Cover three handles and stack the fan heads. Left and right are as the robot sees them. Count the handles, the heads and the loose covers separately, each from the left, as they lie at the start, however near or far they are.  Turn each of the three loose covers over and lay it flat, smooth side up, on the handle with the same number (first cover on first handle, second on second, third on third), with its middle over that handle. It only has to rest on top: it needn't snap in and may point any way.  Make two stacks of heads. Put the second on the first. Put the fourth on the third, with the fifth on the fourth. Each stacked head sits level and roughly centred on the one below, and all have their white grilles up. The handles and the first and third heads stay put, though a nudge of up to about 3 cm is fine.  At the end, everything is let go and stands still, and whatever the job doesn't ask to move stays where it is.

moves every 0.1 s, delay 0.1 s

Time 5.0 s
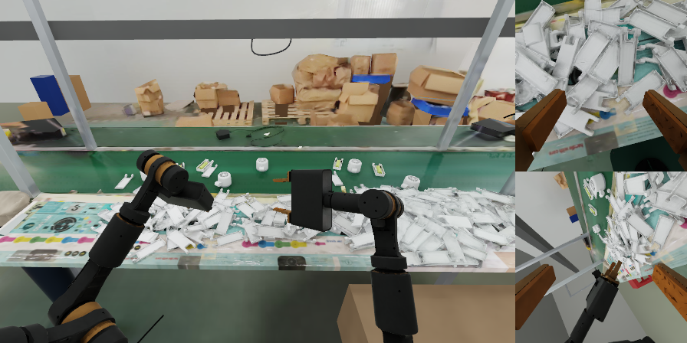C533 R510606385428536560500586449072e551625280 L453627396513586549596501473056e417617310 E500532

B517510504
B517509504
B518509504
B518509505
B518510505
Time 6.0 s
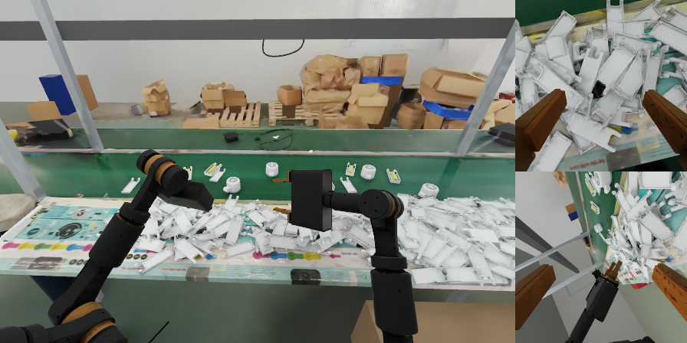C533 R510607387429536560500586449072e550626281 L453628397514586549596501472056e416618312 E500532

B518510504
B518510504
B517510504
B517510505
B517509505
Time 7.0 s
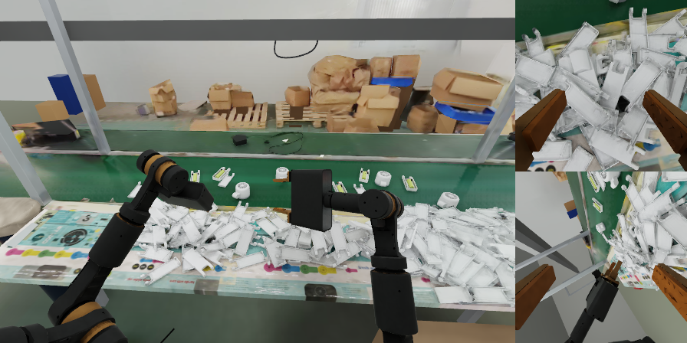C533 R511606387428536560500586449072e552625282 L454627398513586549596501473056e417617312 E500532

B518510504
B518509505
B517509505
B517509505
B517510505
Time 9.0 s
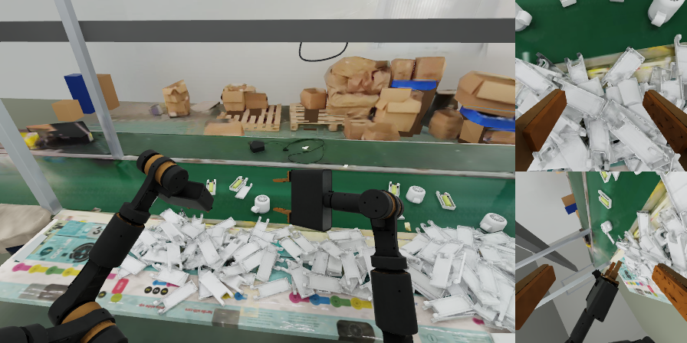C533 R508603383428536560500586449072e548622278 L450624393513586549596501473056e414614307 E500532

B518509505
B518509504
B517509504
B517509504
B517509505
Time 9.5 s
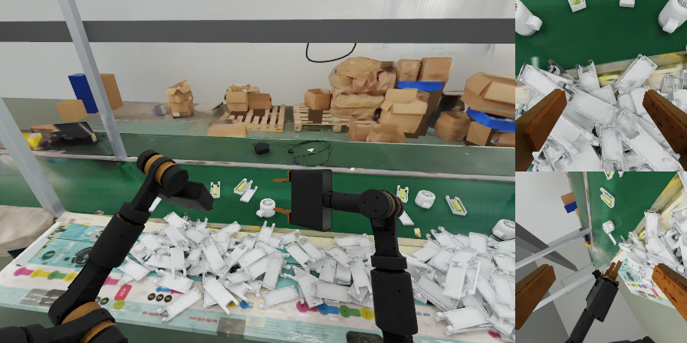C533 R512607383428536559501586449072e553626278 L455628393513586549596501473056e418618308 E500532

B517510505
B517510505
B517510505
B518509505
B518509505
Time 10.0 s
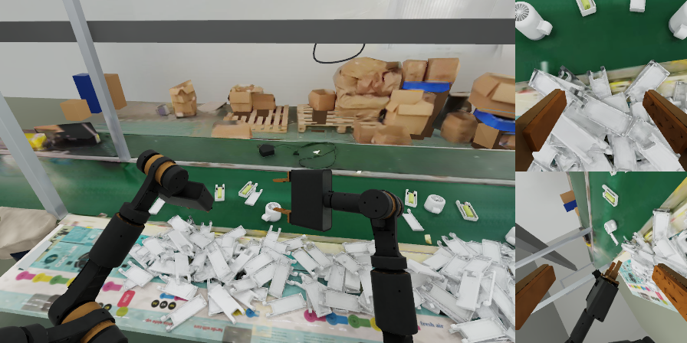C533 R509607385428536559501586449072e551626280 L452628395513586549597501474056e416618308 E500532

B518509504
B517509504
B517510504
B517510504
B517510505
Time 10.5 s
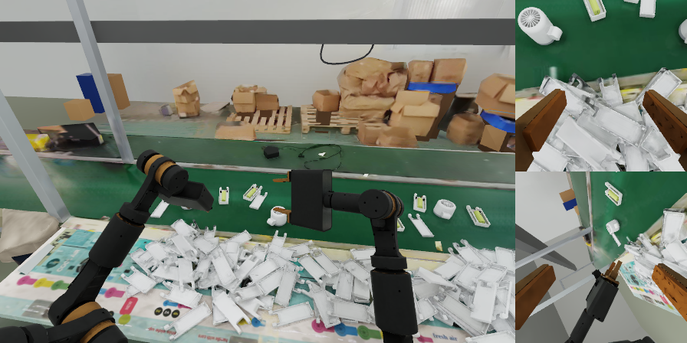C533 R513605384428536560500586449072e554625278 L455626394513586549596501473056e419617308 E500532

B518509505
B518509505
B518509505
B517509505
B517509504
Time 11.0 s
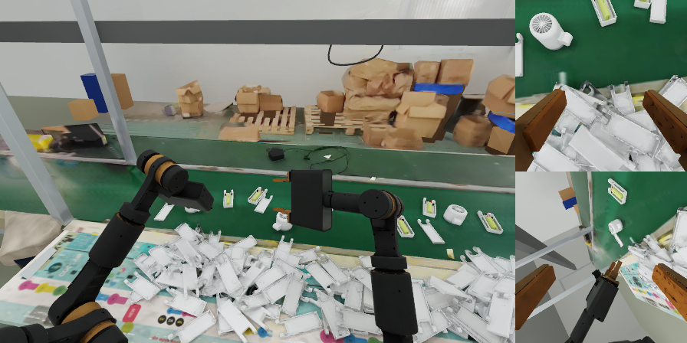C533 R510604386428536559501586449072e551623281 L453625396513586549596501473056e417615310 E500532

B517509504
B517510505
B518510505
B518510505
B518509504
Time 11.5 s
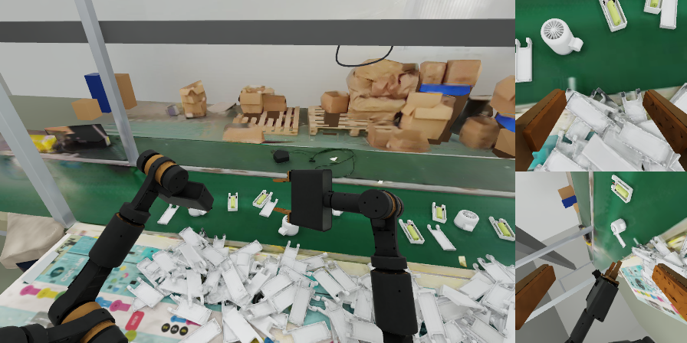C533 R512606385428536560500586449072e553625280 L454627396513586549596501473056e418617310 E500532

B517509504
B517509504
B517509505
B517509505
B518509505
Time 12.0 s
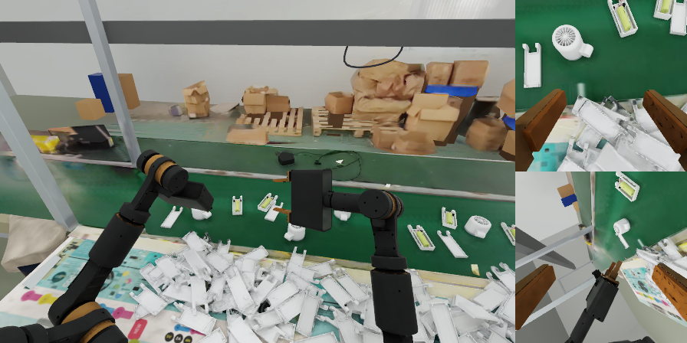C533 R510608385428536560500586449072e551627279 L453629395513586549596501473056e416619309 E500532

B518510505
B518510504
B518510504
B517509505
B517509505
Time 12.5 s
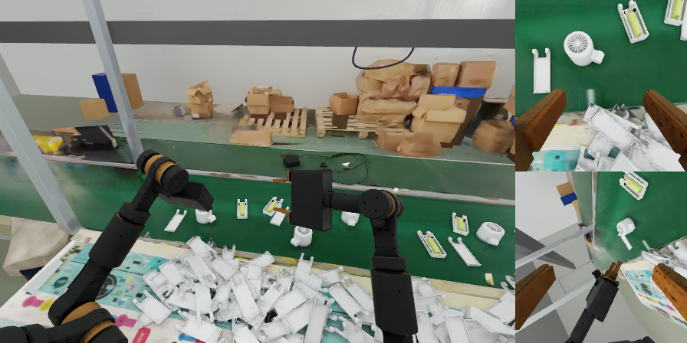C533 R511607389429536560500586449072e550626283 L453628399514586549596501472056e416618314 E500532

B517509505
B517509504
B518509504
B518509504
B518510505
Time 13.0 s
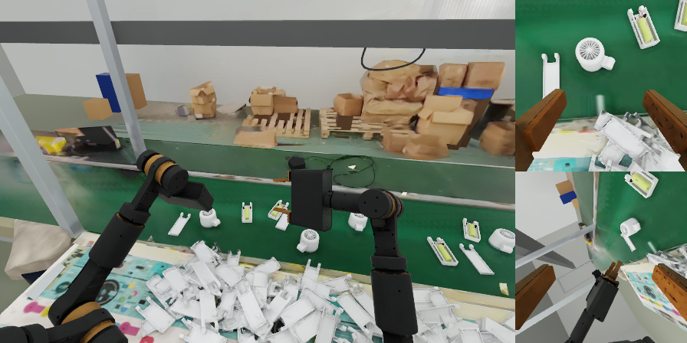C532 R507605385429536560500586449072e547624279 L450626396514586549596501472056e413616310 E500532

B517510505
B517510505
B517509505
B517509505
B518509504
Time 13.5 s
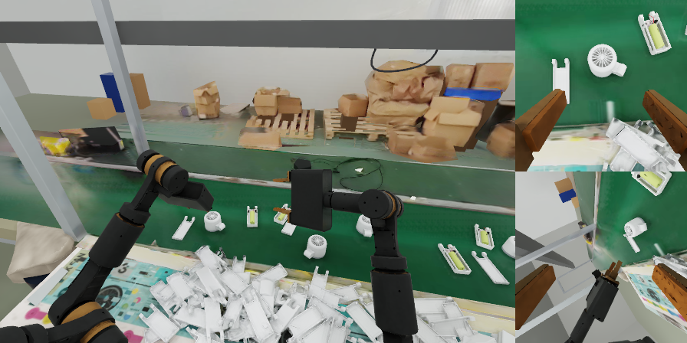C533 R509608383427536559501586449072e551627278 L452629392513586549597501474056e416619306 E500532

B518509504
B518509504
B517509505
B517509505
B517510505
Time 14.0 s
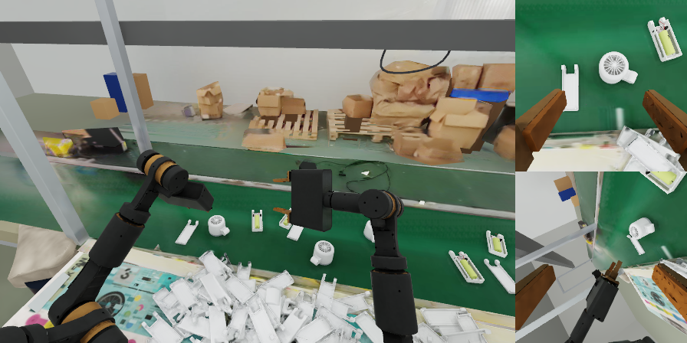C533 R511606380429536560500586449072e551625274 L454627390513586549596501472056e417617305 E500532

B517510505
B518510504
B518509504
B518509505
B517509505
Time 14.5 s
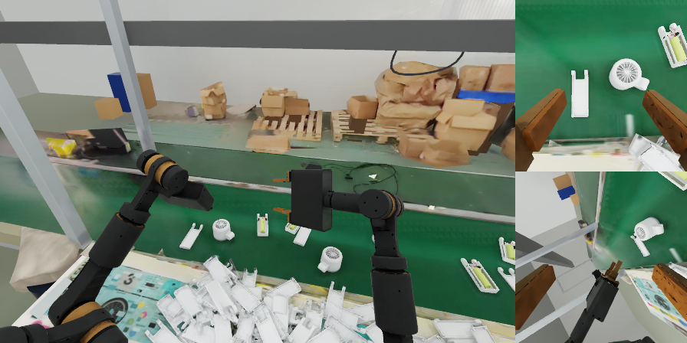C532 R512605387428536559501586449072e553624282 L454626397513586549596501473056e418616311 E500532

B517509505
B517509505
B517509505
B518509504
B518509504
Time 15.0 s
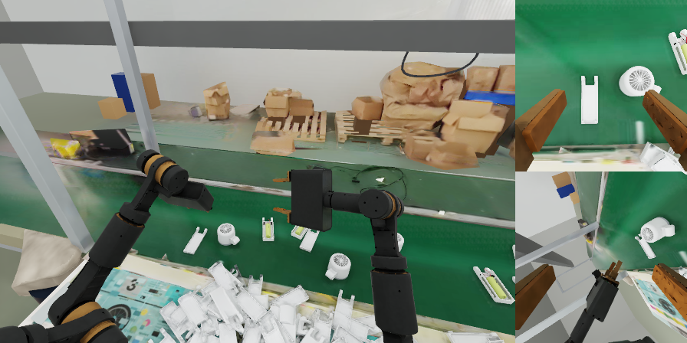C533 R510606386428536559501586449072e552626280 L453627395513586549597501474056e417618309 E500532

B513507503
B509505502
B505503501
hold
hold
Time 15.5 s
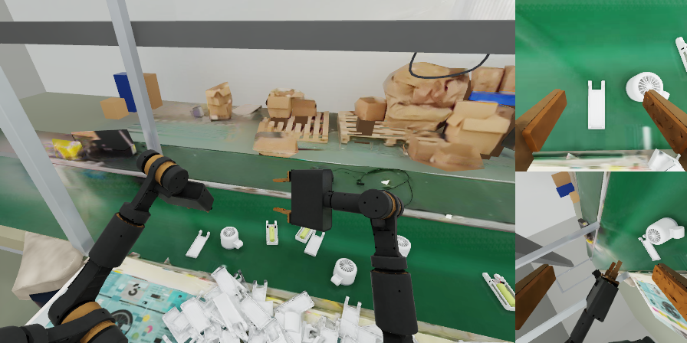C532 R513603386428536559501586449072e554623281 L455625396513586549596501474056e419616309 E500532

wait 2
L499506500
L498512499
L495528498
L493540498
L492542497499499501500
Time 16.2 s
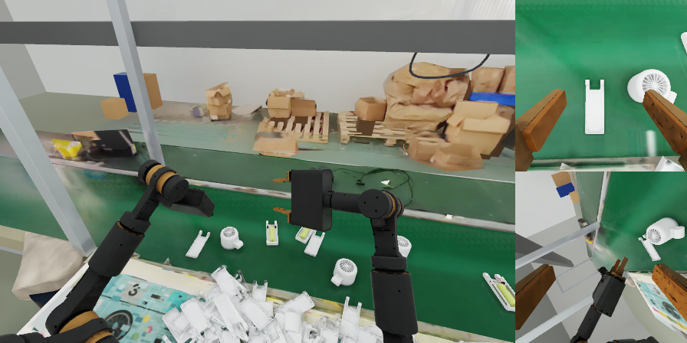C532 R513603386428536559501586449072e554623281 L455635395514586549596499473056e418620305 E500532

L493539497
L495528497
L497518497
L499508499
L499502500
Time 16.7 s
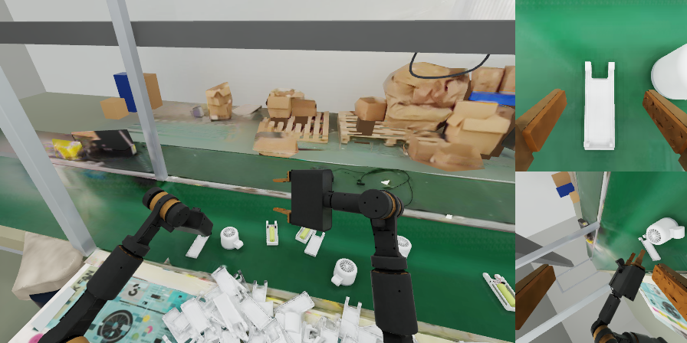C532 R513603386428536559501586449072e554623281 L452648394513587548597500474056e415627300 E500532

hold
hold
L499507502
L497515504501499500500
L498520502
L499524500
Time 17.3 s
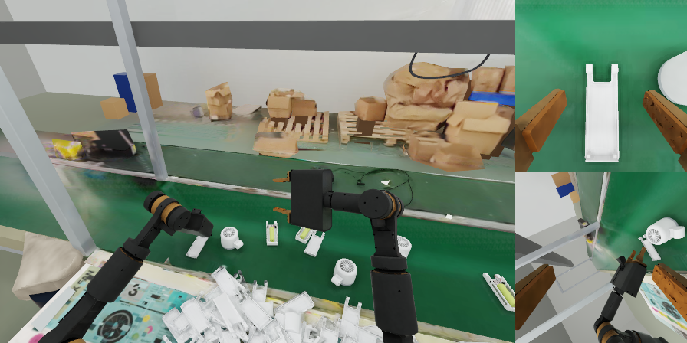C532 R513603386428536559501586449072e554623281 L452652396513586550597501474056e414628299 E500532

L499519500
L499513499
L500509499
L500506500
L500504500
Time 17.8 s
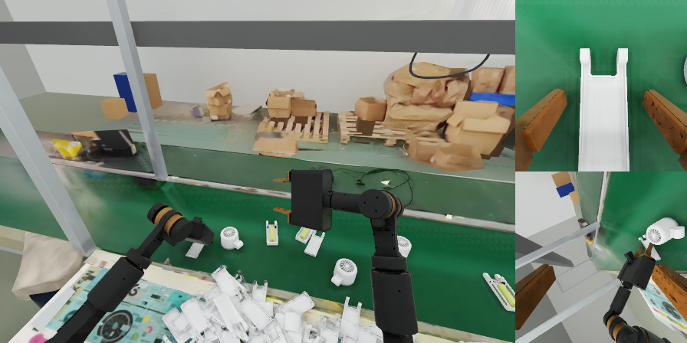C532 R513603386428536559501586449072e554623281 L452659396512586549597501474056e413630296 E500532

L500503500
hold
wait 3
L500501500
L500503500
hold
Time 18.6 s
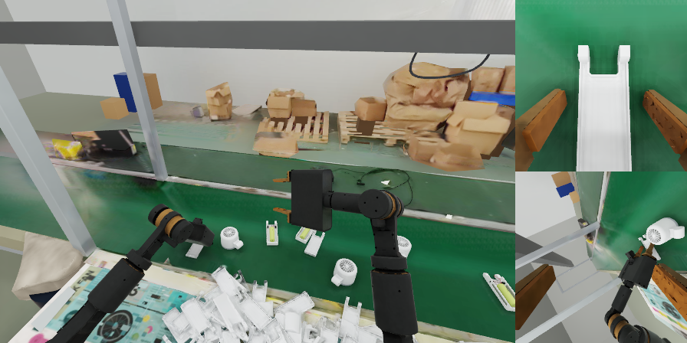C532 R513603386428536559501586449072e554623281 L452661396513586550597501474056e413630295 E500532

hold
hold
hold
R500500500500500500484 L500500499500500500471
R499500500500500500484 L500500499500500500471
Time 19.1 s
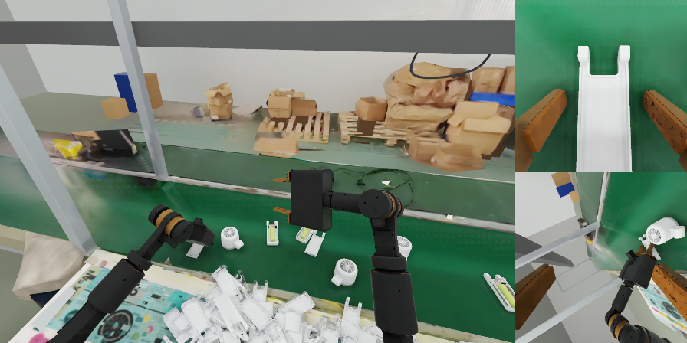C532 R513603386428536559501586449068e554623281 L452661396513586550597500474052e413630295 E500532

R499500500500500500492 L499501500499500500480
L499501500500500500491
L500500500500500500492
L500500500500500500492
R500504500500501501500 L500493500
R500507500 L500487500
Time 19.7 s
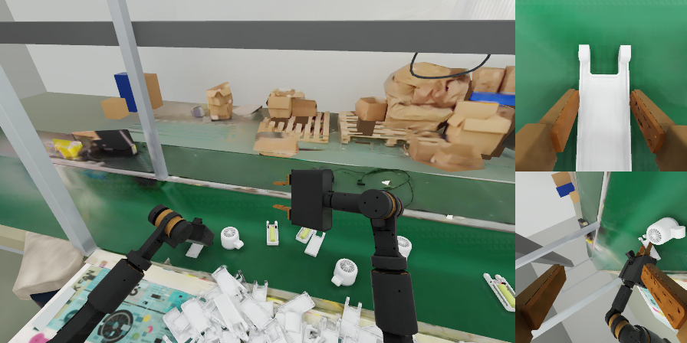C532 R513603386428535560500586449056e554623281 L451660396512586550597501475036e414630296 E500532

R499505500 L502475501500500499490
L502464501499499498490
L511460501497496491490
L519460502495494485490
L525467502492492480490
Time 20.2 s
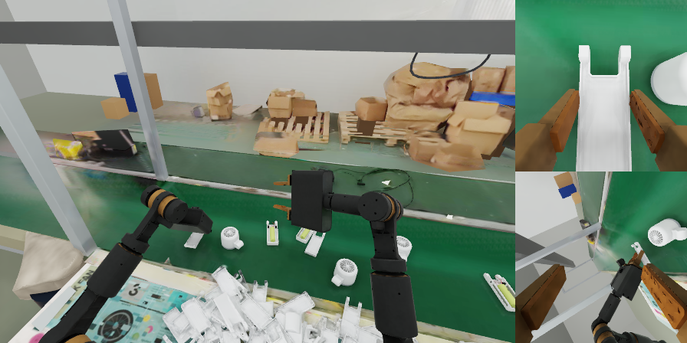C532 R513604387428534560499586450056e554623280 L455644395520587545597488480036e418624301 E500532

L529471502491490476490
L531474502491490475490
L531477501490490474490
L531477501490490474490
L531478501489490474490
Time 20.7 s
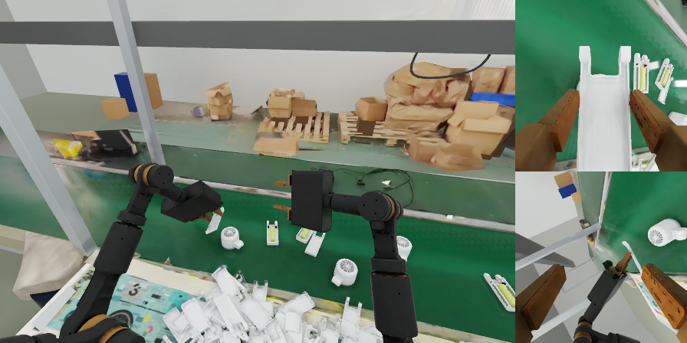C532 R513604387428534560499586450056e554623280 L470632396549579537584446503036e429618304 E500532

L532478501489490475490
L531477501490489474490
L531478500490490474490
L531479500490490475490
L530479501490490475490
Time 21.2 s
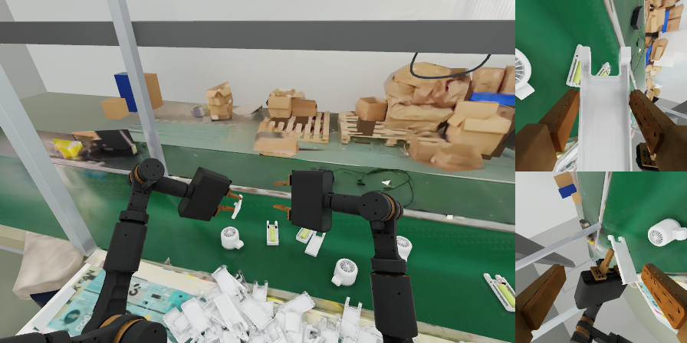C532 R513604387428534560499586450056e554623280 L489619397578551537541415533036e442614300 E500532

L530479500490491475490
L524483500491492479490
L520487500493494484490
L513491500496496489490
L508495499497498494490
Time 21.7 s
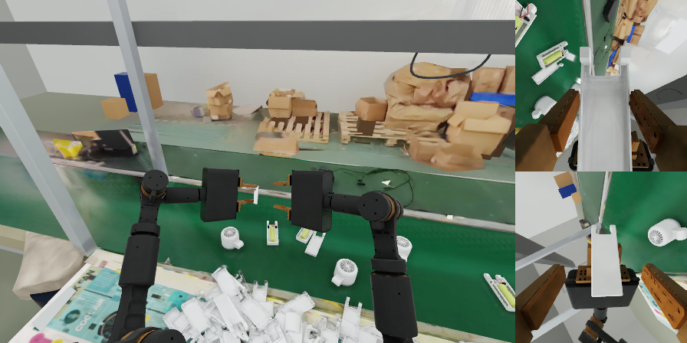C532 R513604387428534560499586450056e554623280 L501610397586527543504413548036e452612294 E500532

L504498499498499497490
hold
hold
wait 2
R494501502
R487502503501500499500
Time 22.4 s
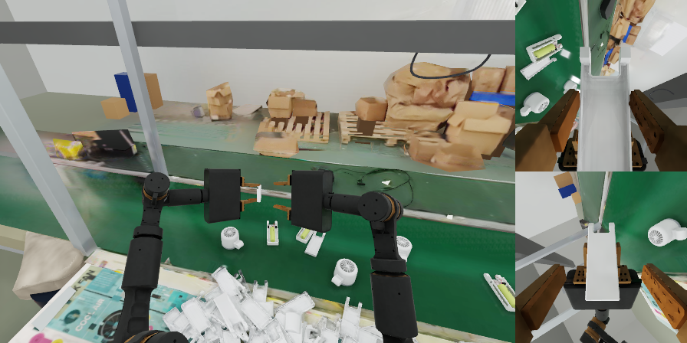C532 R512604387428534560499586450056e554623280 L502609397587526543501413550036e454612292 E500532

R483502504
R481502505
R485502504
R490502502500501499500
R494501501
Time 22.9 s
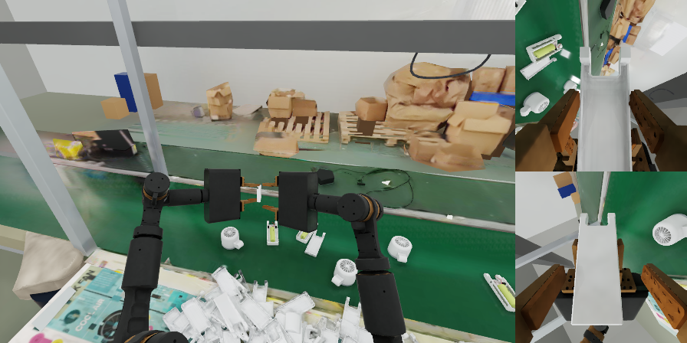C532 R505606389429535561500587450056e552622279 L502609397587526543501413550036e454612292 E500532

R495500500
R497500501
R497500501e505502502
Re505502502
hold
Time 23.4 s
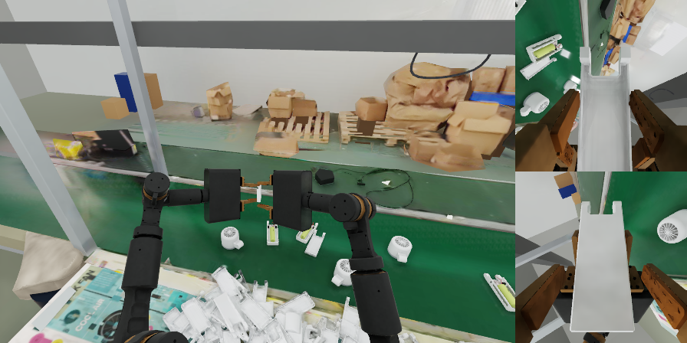C532 R502605389429535561500587451056e551621279 L502609397587526543501413550036e454612292 E500532

hold
hold
R500501500500500500470
R500500500500500500470
R500500500500500500480
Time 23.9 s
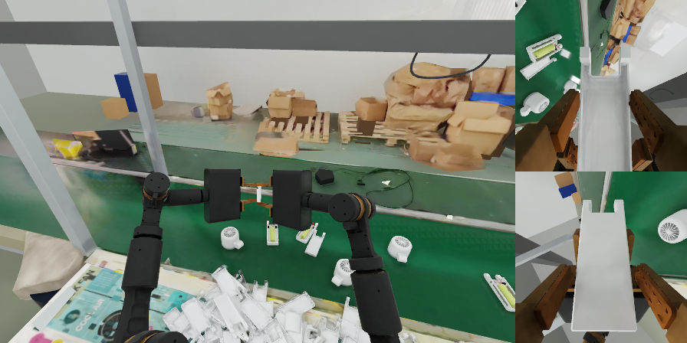C532 R501605389429535561500587451042e551622279 L502609397587526543501413550036e454612292 E500532

R500500500500500500490
R500500500500500500490
R501500500500500500490
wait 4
L500500500500500500521
L500500500500500500521
L500500500500500500515
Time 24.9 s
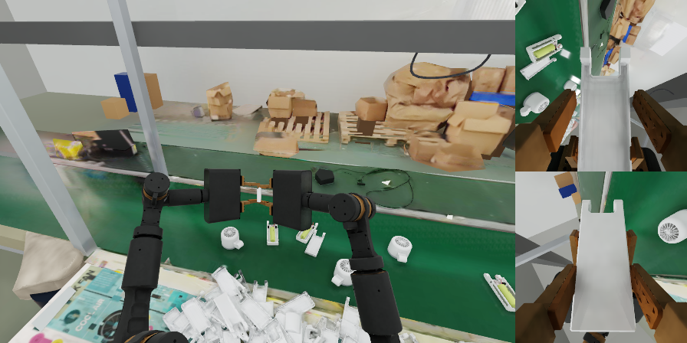C532 R502605389429535561500587451037e552622279 L502609397587526543501413550053e454612292 E500532

hold
hold
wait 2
R499503500501499497490 L493500500
R499505500501498494490 L486499499
R499511499503497487490 L469498498
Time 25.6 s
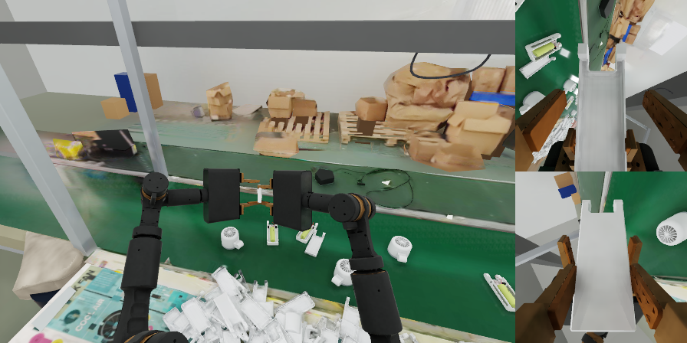C532 R502607389430537561504587451037e552622280 L500609396587525543501413550056e450613294 E500532

R498516499505495481490 L455498497
R497521499506493476490 L448499498501506497500
R497524499507492472490 L444500499501511494500
R497525499508492471490 L454500503500513493500
R496525499508492471490 L469500504500515492500
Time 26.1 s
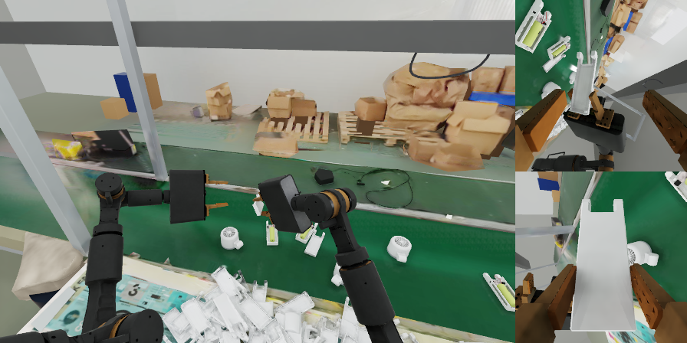C532 R500618389443558558545581463037e555621284 L477609394593519532500413550056e435616300 E500532

R496525499507492471490 L478500504500510494500
R497525499507492471490 L486499503500505496500
R497525499508492470490 L494499502501503498500
R497525499508492470490 L498499501
R497525498507492471490
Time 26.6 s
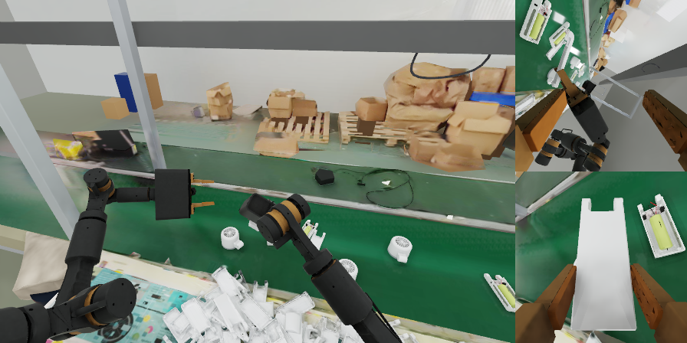C532 R499632388473574562587546484037e555618287 L468609396598510518500413550056e420612309 E500532

R497524499507493472490
R498519499506494477490
R498515498504495482490
R498510499503497488490
R499506500502498493490
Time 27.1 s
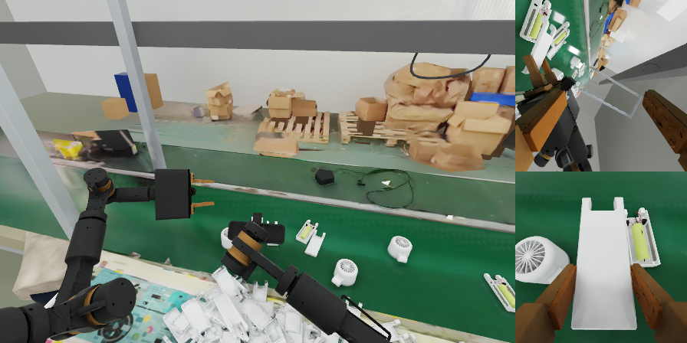C532 R499644387499574568600505496037e553615287 L468609396598510518500413550056e420612309 E500532

R500503500500499497490
hold
hold
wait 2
R504501504
R509502508
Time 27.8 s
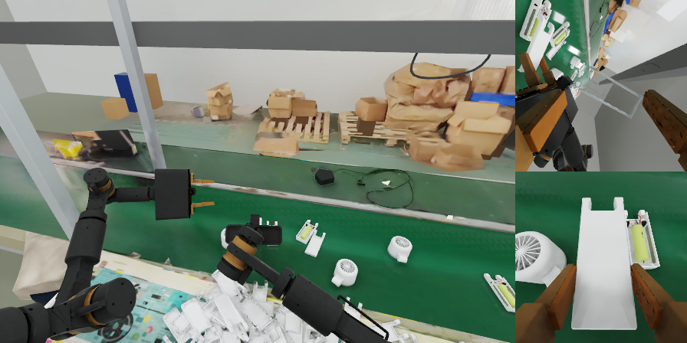C532 R499644388501573569600501498037e553615287 L468609396598510518500413550056e420612309 E500532

R519505517
R528508524
R528510523500500500490
R524512520
R515513512
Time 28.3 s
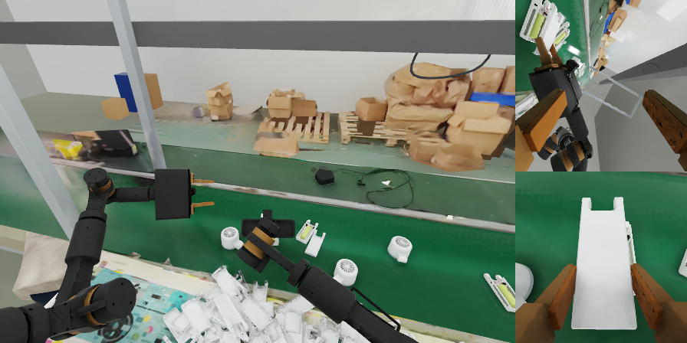C532 R509648397500573569600501499037e558616291 L468609396598510518500413550056e420612309 E500532

R508514505
R503512502
R501509500
R500506500
R500504500
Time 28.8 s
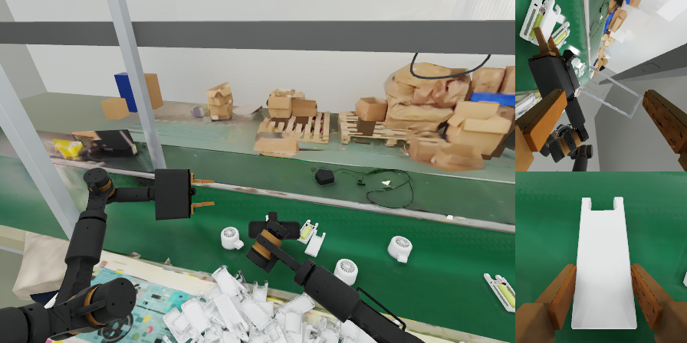C532 R512654400500573569600501499037e561617292 L468609396598510518500413550056e420612309 E500532

R500502500
R500502500
hold
hold
hold
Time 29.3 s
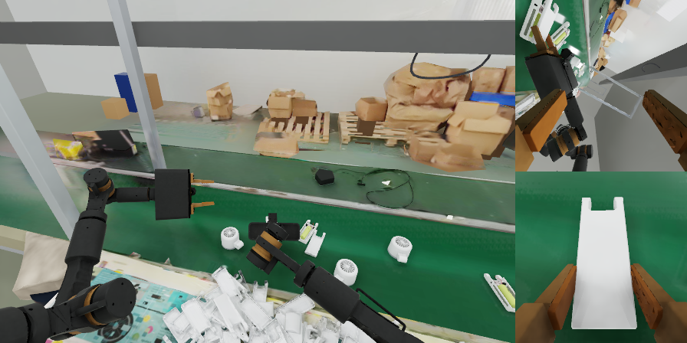C532 R512654400500573569600501499037e561617292 L468609396598510518500413550056e420612309 E500532

hold
R500501500500500501516
R500501500500500501516
R500500500500500500511
hold
hold
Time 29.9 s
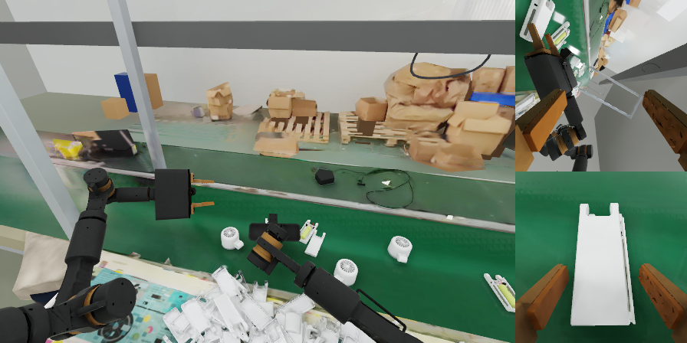C532 R512655400500573569600501499052e561617292 L468609396598510518500413550056e420612309 E500532

hold
R501493500
R501487500
R501478500
R502471499499501500500
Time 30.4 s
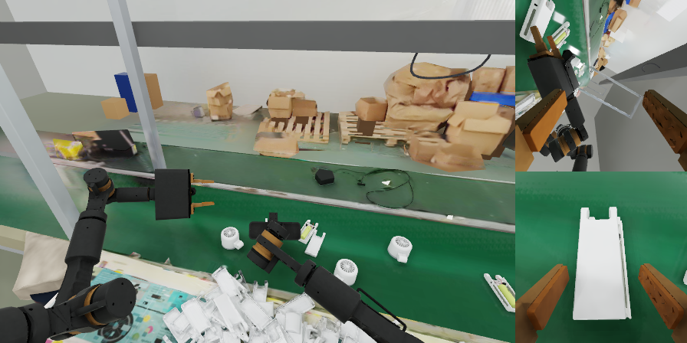C532 R513652400500573568600501499052e561617292 L468609396598510518500413550056e420612309 E500532

R512474495494505502500
R522480492489509503500
R531487489485512504500
R537493486482515505500
R538497486481516505500
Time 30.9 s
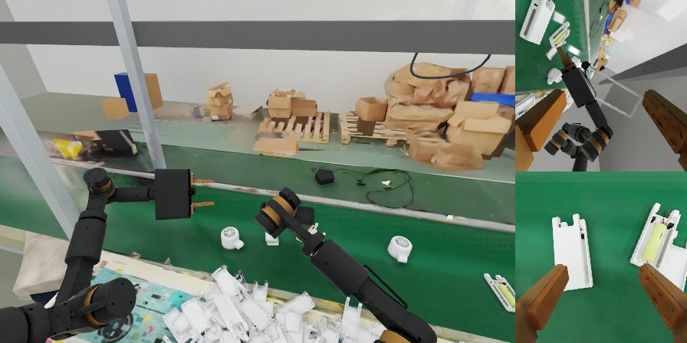C532 R524642395506585552598504483052e562611299 L468609396598510518500413550056e420612309 E500532

R538499487481516505500
R536502488483514505500
R532505489485513504500
R521510493490509503500
R512514496494505502500
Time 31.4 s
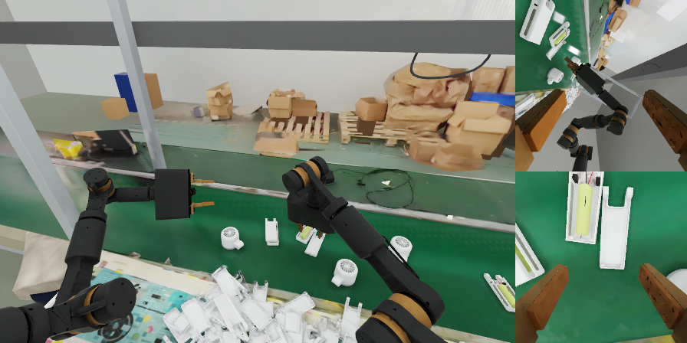C532 R543644387508598520590502456052e566603307 L468609396598510518500413550056e420612309 E500532

R506514498497502501500
R502512500
R500506500
hold
hold
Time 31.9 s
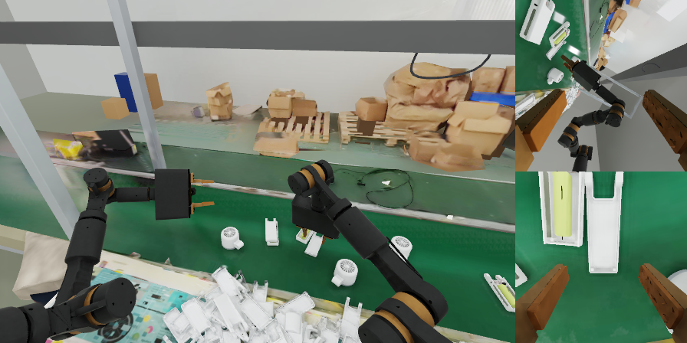C532 R545648386507599515588501453052e568604308 L468609396598510518500413550056e420612309 E500532

hold
R500508500
R501515500500500499500
R501521500
R500524500
R501518499
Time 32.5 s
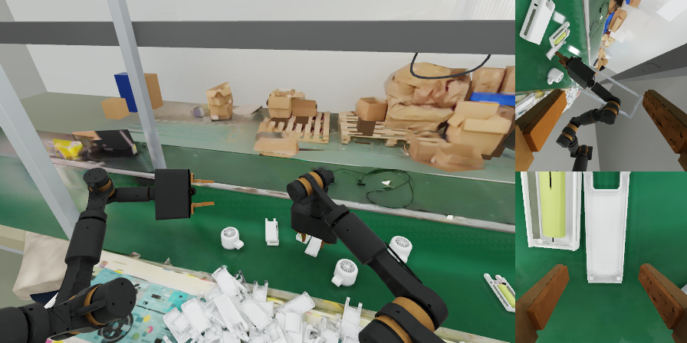C532 R545655387507599516589501453052e568606307 L468609396598510518500413550056e420612309 E500532

R501512499
R500508500
R500506500
R501504500
R501502499
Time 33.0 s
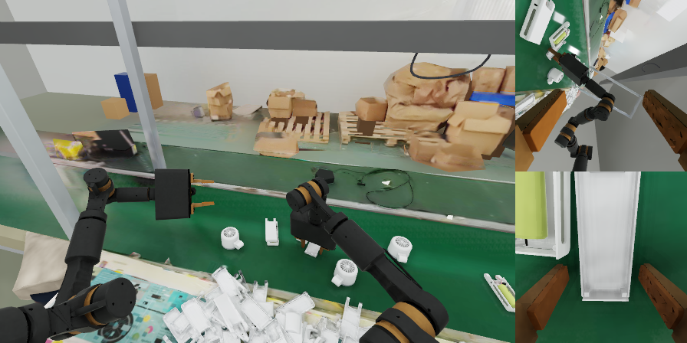C532 R545661387507599515589501453052e568607305 L468609396598510518500413550056e420612309 E500532

R500501500
hold
hold
hold
hold
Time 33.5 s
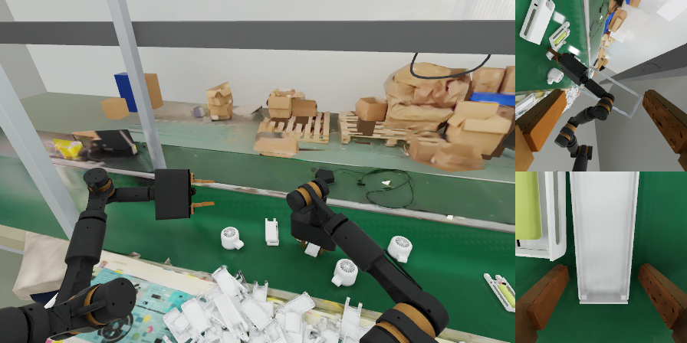C532 R545661386507599515588501453052e568608305 L468609396598510518500413550056e420612309 E500532

R500500500500500499474
R500500500500500499474
R499500500500500500483
R500500500500501500491
R500500500500500500491
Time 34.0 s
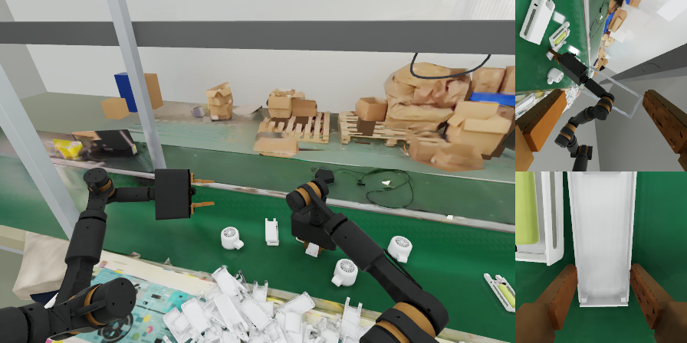C532 R546661387509598515588500453037e568607306 L468609396598510518500413550056e420612309 E500532

R500500500500500500491
R502493500 L505501500
R503486499 L510500500
R503475499500500501490 L517500500499500501500
R504465499500500502490 L523501500
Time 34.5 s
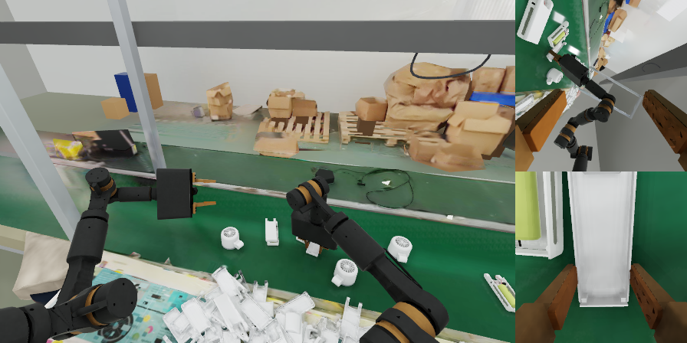C532 R546658386509599515588499453037e568607306 L471609396598511518501413549056e421612309 E500532

R494461500500500509490 L519500499
R483461500500500516490 L512500499
R474465500500501521490 L506500500
R466470500500501526490
R464474500500500527490
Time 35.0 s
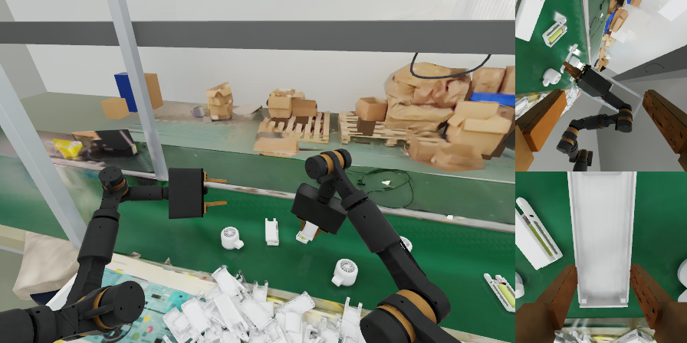C532 R536638385477596513584527452037e569604308 L478608396598511518501413549056e426611309 E500532

R464475500500501527490
R463476500499501527490
R463476500499500527490e502507497
R464476500500501526490e502510495
R464476499500501526490
